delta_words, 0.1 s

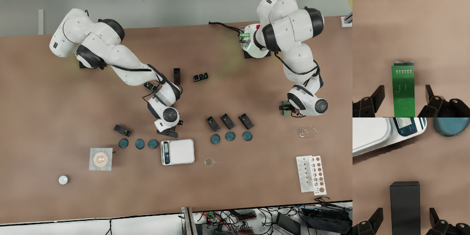R -27 1494 135, -1 100 0, -98 -1 21, 78. L 682 1484 223, 0 99 11, 100 -1 5, 68. Camera 1525, 0 99 11, 100 0 0

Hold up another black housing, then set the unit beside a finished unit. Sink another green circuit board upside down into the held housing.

R right 0 close 1 L left 2 up 1 tipaway 0 open 1
